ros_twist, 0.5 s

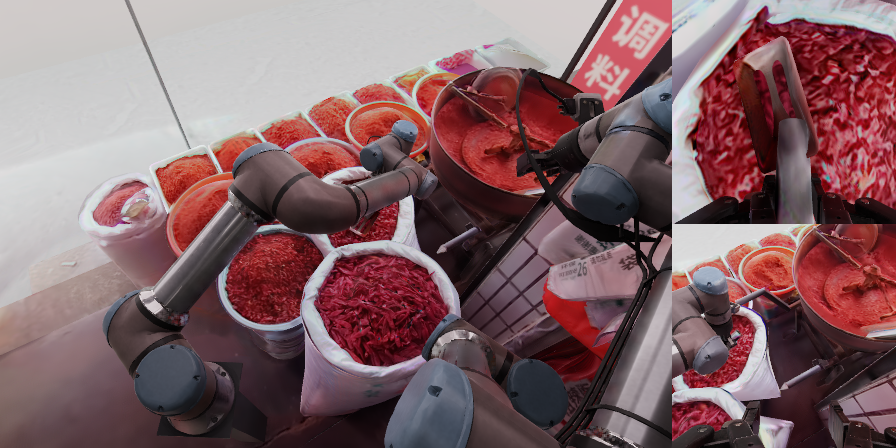R 396 -361 720, 43 6 -90, 6 -100 -4, 58. L 652 -100 242, -14 15 -98, 71 70 0, 31. Camera -133 48 1297, 55 0 -84, 3 -100 3

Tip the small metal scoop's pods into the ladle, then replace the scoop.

right_twist: {linear: {x: 0.000, y: 0.000, z: 0.000}, angular: {x: 0.00, y: 0.00, z: 0.00}}
right_gripper: {position: 0.058}
left_twist: {linear: {x: 0.000, y: -0.001, z: 0.052}, angular: {x: 0.00, y: 0.00, z: 0.00}}
left_gripper: {position: 0.000}
